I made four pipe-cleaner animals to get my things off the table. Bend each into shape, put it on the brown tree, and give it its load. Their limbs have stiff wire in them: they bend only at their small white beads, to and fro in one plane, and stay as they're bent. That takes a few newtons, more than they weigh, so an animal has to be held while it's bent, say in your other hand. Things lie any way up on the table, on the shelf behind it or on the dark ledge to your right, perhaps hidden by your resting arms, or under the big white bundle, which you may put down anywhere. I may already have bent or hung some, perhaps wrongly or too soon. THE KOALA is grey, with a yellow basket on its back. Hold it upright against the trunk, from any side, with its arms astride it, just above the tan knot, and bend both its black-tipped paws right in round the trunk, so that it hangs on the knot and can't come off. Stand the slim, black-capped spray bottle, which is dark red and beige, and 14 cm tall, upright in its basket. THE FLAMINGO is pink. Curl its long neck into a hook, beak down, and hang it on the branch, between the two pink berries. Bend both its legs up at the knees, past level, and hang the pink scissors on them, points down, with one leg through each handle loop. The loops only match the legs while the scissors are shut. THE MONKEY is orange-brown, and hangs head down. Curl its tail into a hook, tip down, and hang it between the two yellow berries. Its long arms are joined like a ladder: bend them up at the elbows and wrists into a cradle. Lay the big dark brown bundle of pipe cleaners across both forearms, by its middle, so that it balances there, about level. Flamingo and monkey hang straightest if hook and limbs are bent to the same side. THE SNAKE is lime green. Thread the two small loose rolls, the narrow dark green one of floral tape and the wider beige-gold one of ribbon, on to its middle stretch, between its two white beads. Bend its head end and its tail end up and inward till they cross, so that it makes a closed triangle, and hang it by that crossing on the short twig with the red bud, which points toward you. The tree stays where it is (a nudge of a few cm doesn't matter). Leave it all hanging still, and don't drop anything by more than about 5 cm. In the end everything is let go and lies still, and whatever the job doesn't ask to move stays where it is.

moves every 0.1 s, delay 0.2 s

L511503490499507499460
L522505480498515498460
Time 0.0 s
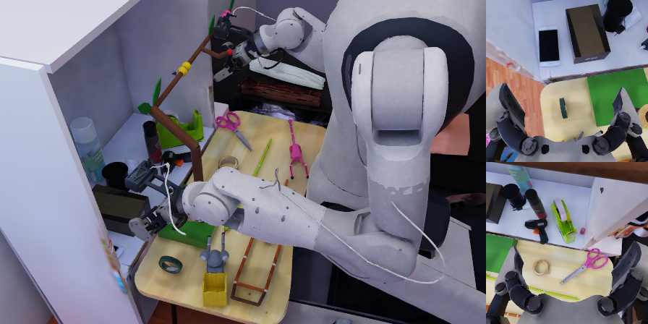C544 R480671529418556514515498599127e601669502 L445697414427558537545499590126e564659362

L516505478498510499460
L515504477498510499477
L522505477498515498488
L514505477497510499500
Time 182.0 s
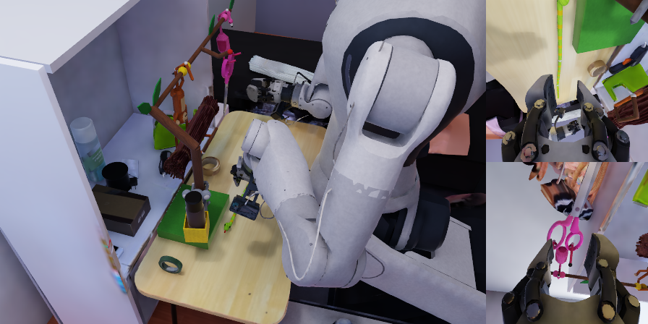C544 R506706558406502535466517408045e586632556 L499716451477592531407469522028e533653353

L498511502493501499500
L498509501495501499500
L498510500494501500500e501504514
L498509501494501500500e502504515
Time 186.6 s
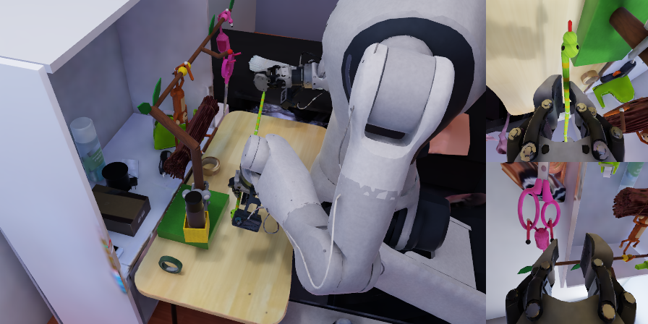C544 R510691545401511509492509401031e590612563 L497719447474589536405470506007e540653348

R499488468496496500500e482493500 L502483501514496498493
R499489470496496500500e479493499 L502485499511496498493
R498490470497495500500 L502486500511496498493
R498490468496496500500 L502484502513496497494
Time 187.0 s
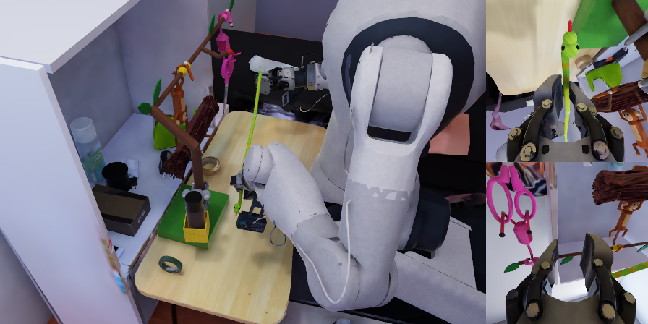C544 R510686533401510503498504400031e586609563 L499712447475582551404472497007e543649340

R497489467496496500500 L502486501512496497493
R496489467495496499500e481499497 L500487502511496498493
R495489465495497499500e478500496 L500487503512496497493
R495488463495496500500 L499486503512496497493
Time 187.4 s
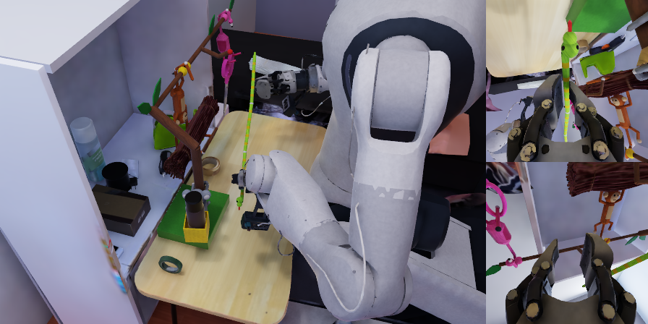C544 R509683521401511497503499400031e581609563 L500706448474573563403477487007e547647336

R497493477496497500500 L498492500507497498493e511499497
R496493478497498499500 L498493502506497498493e511501500
R495492471496498499500 L498489505510496497493
R493488463494496500500 L497488506511495496493
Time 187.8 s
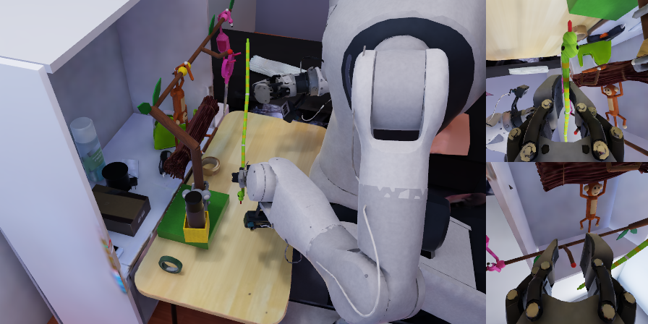C544 R508679510401512492507494400031e575609561 L499702449474565571403483480007e550645333

R496493475496497500500 L497494502506496497493
R495492475496498499500 L497494503507497497493
R493491470496498498500 L496492505509496496493
R491488463494496499500 L495492505510495495493
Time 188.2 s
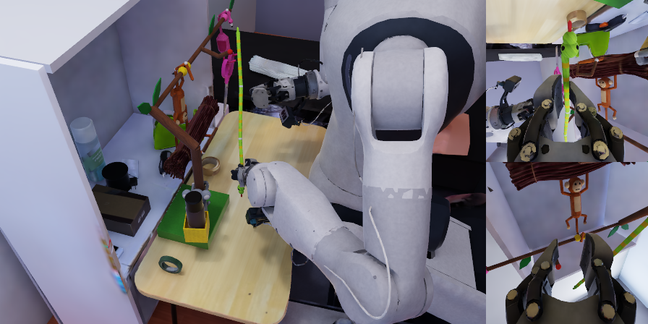C544 R506676498401512488511488401031e570611560 L499698451473557578404490474007e553646333

R494492476496497499500 L496494504506496497494
R493492477496498499500 L495496503505496497493
R490491471495498498500 L493493505508495495494
R489488466494497499500 L492493506509495495493
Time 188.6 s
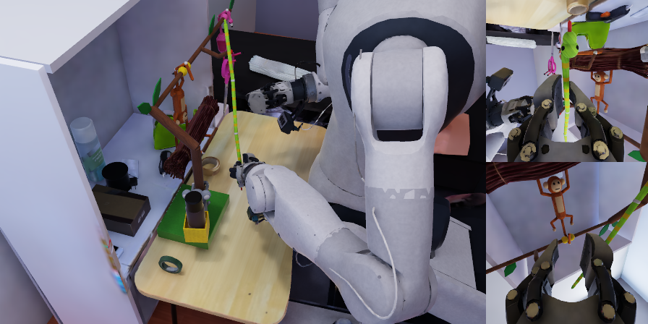C544 R503672487402513484514482403031e565613557 L497695453472549582405498468007e555646334

R493491476496497499500e495508495 L494496504505496497493
R494493481497498499500e498506497 L495498503504496497493
R493494484497499499500 L495497503504496496493
R493494483497498499500 L494498502504497497493
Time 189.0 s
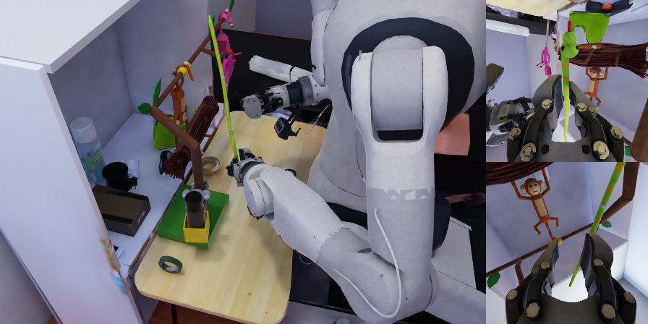C544 R499669477403514480517476404031e561616555 L495693455469543585407507463007e556648336

R494495486497498499500 L495498502503498498493
R496495489 L496499502502498498493
R497496491 L496498502502498498493
R497497492499499499500 L496498501
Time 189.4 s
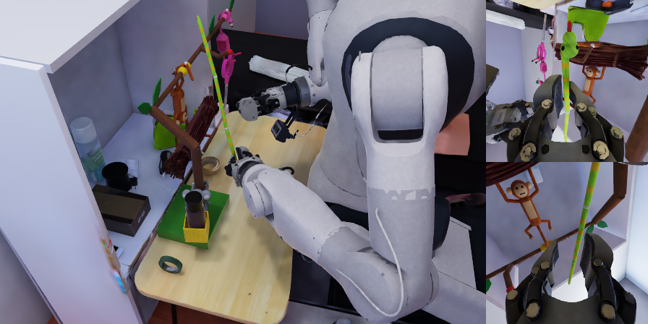C544 R497666471404515477518472406031e559617553 L494692456468540586409512460007e557649337

R497498493 L496498501502498499493
R497497494498499500500e500504499 L496498501
R497497493e501504499 L496499501502498499493
R498499496 L496499501
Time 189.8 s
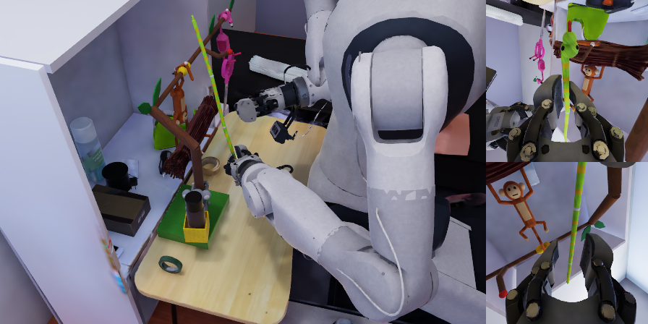C544 R496665468404515476519471406031e557618552 L493691457467539586410515459007e558649338

R499500498 L497499500
L498499499
hold
hold
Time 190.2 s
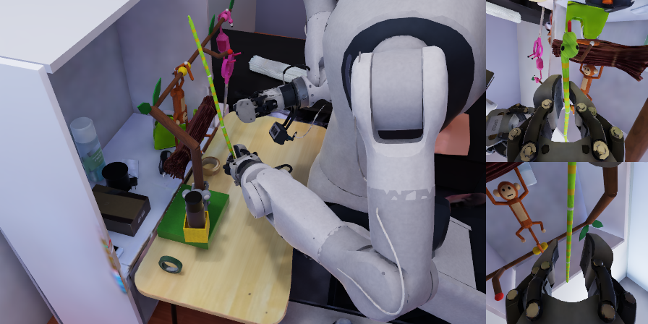C544 R495665467404515476519470407031e557619552 L492691457467538586411516458007e558650339

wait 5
R487502498498498500500
R475504495496496499500
R471502495497497501500
R473501495
R485502497500500500470
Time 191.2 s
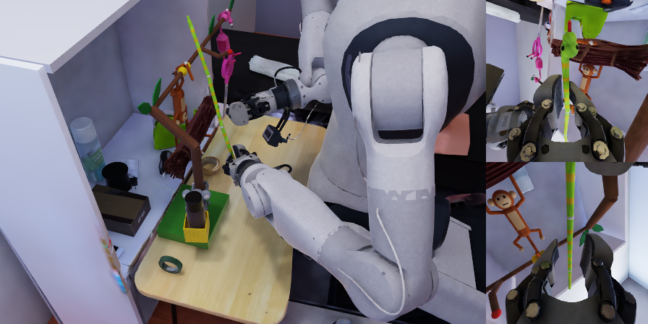C544 R489666465405515472522466409031e555617551 L492691457466538586411516458007e558650339

R495499499500500500470
R500500500500500500482
R500500500500500500493
R500500500500500500493
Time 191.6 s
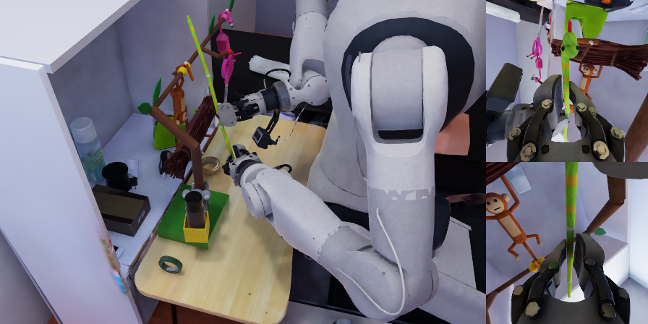C544 R484667464405514471522466409009e552617549 L492691457466538586411516458007e558650339

R500500500500500500493
R500501502493502498493
R499502505485504495493
R499503506481504494493
R499503506481504494493
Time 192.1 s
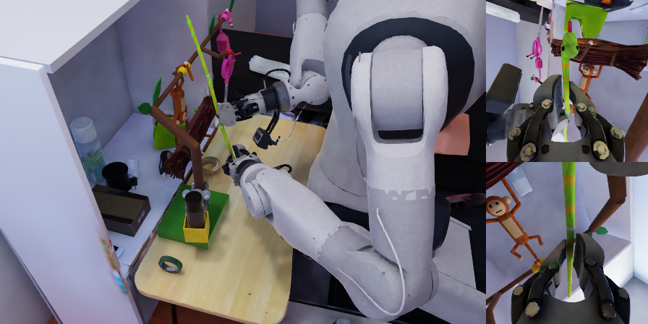C544 R484667465405515472520459411009e553618549 L492691457466538586411516458007e558650339

R499503505482505494493
R500504505482505494493
R500504505481505495493
R500505505481504495493
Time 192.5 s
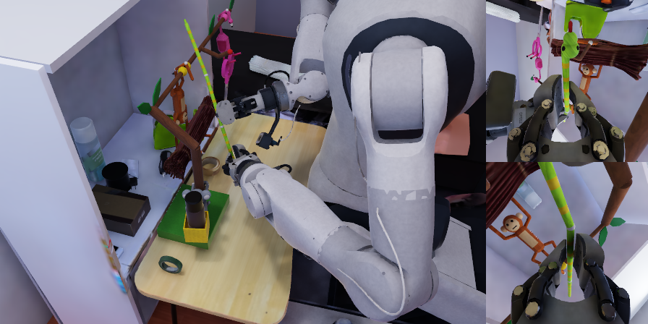C544 R484668467405516474510435425009e558621551 L492691457466538586411516458007e558650339

R500505504482504494493
R500505504482504494493
R500505504481505494493
R501506503481505494493
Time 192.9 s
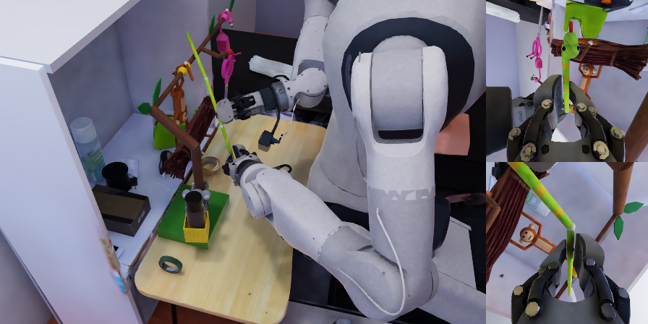C544 R484669468405516475500417445009e561623552 L492691457466538586411516458007e558650339

R501506503482504494493
R501507502482504494493
R501507502482504494493
R501507502481504494493
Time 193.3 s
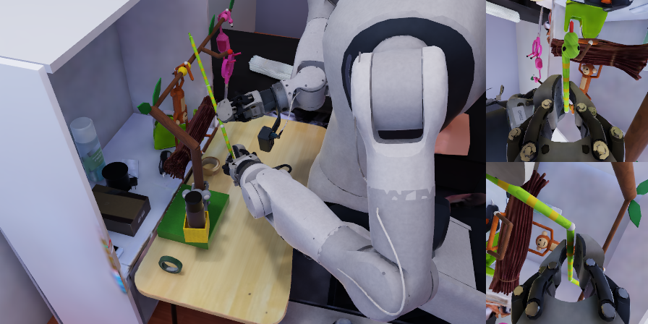C544 R484671469405518476490405469009e564626553 L492691457466538586411516458007e558650339

R501507501481504494493
R501507501482505494493
R502507500482505494493e511510499
R502507500482504494493e512510500
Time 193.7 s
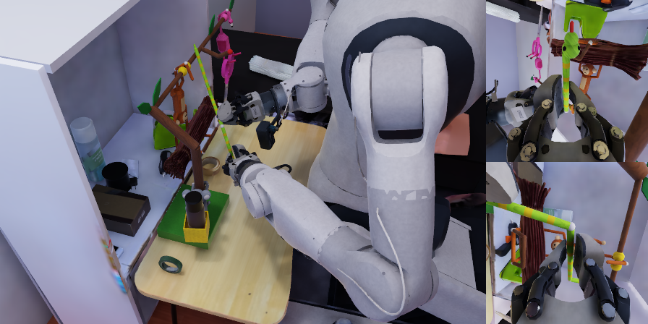C544 R484673470405520477480402497009e567628553 L492691457466538586411516458007e558650339

R502507500481504494493
R502507499482504494493
R502507499482504494493
R502507498482504494493
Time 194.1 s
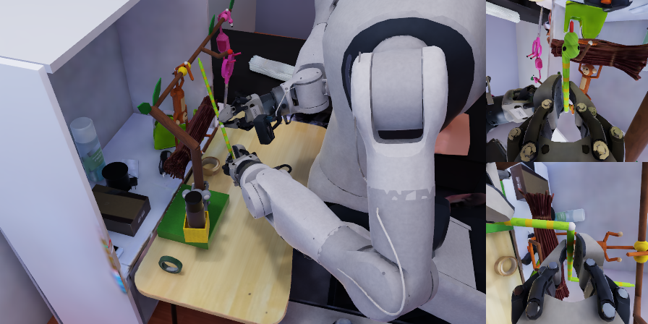C544 R484676469405522477473407525009e571631553 L492691457466538586411516458007e558650339

R503506498482504494493
R503506498482504494493
R503506497482504494493
R503506496482505494493
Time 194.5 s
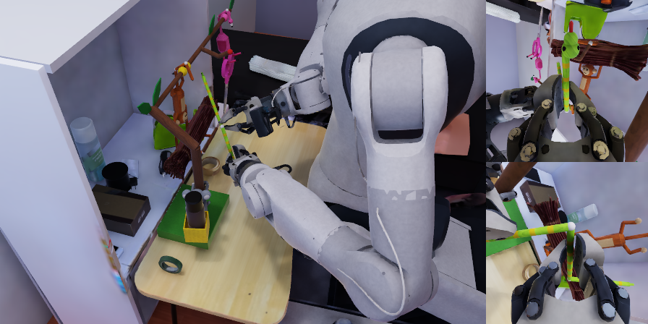C544 R485678469406524477467420550009e573634552 L492691457466538586411516458007e558650339

R503505496482505494493e515514496
R503505495482504494493e518515496
R503505495481504494493
R503505495481504494493
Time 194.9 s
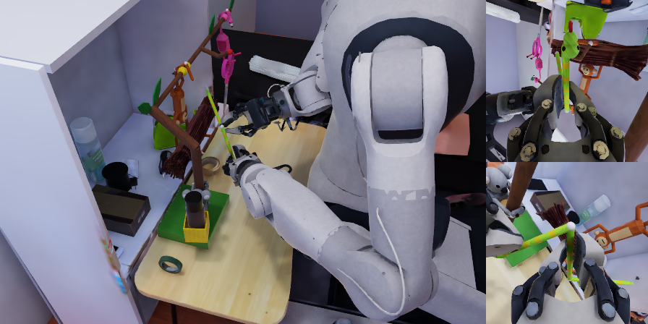C544 R486679468406526476465439571009e576637551 L492691457466538586411516458007e558650339

R503503497490502496493
R502502499
R501502499e505503499
R501502499e505503499
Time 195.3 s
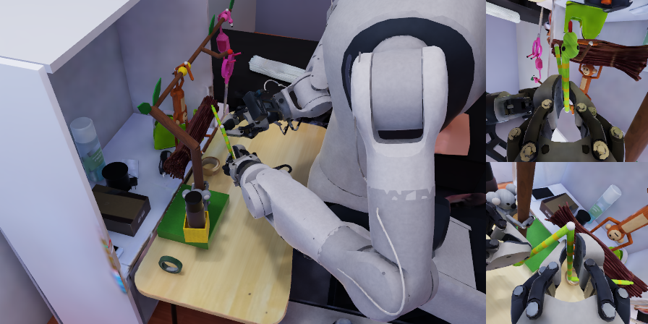C544 R486680466407526475465456583009e580640550 L492691457466538586411516458007e558650339

R502502500
R502502500
R501502500
hold
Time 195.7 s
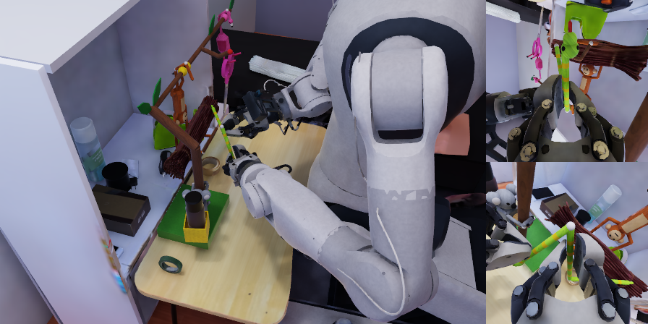C544 R486680466407527475465456583009e581641550 L492691457466538586411516458007e558650339

hold
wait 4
L500500500500500500516
L500500500500500500516
L500500500500500500512
